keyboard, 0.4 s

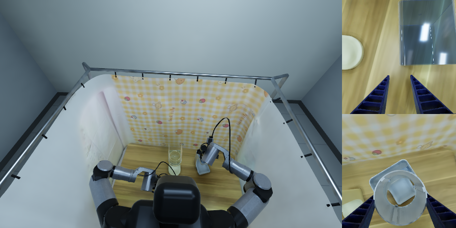R 270 1045 529, 13 86 50, 96 1 -27, 82. L -1 1186 327, 49 87 8, 15 1 -99, 41. Camera 1278, 0 75 66, 100 -1 0

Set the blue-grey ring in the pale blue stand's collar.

R> d1 f8 x19 L> x1
